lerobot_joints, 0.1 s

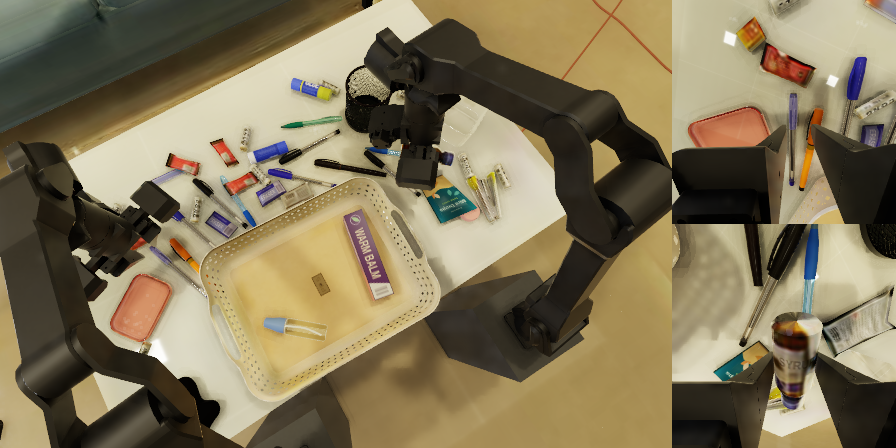R joints 5 116 91 -73 8 -42, 348 -222 57, -12 -16 -98, 75 -66 1, 31. L joints 6 128 113 -75 0 -16, 432 275 67, 0 1 -100, 38 -92 -1, 22. Camera 178 60 651, 22 -13 -97, -50 -86 0
{"right_j1.pos": 5.4, "right_j2.pos": 115.8, "right_j3.pos": 90.5, "right_j4.pos": -72.7, "right_j5.pos": 8.3, "right_j6.pos": -42.3, "right_grip.pos": 36, "left_j1.pos": 6.1, "left_j2.pos": 128.2, "left_j3.pos": 113.1, "left_j4.pos": -74.8, "left_j5.pos": -0.3, "left_j6.pos": -16.4, "left_grip.pos": 26}

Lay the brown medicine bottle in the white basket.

{"right_j1.pos": 9.9, "right_j2.pos": 111.6, "right_j3.pos": 96.3, "right_j4.pos": -82.0, "right_j5.pos": 6.6, "right_j6.pos": -31.9, "right_grip.pos": 23, "left_j1.pos": 6.1, "left_j2.pos": 128.2, "left_j3.pos": 113.1, "left_j4.pos": -74.8, "left_j5.pos": -0.3, "left_j6.pos": -16.4, "left_grip.pos": 28}
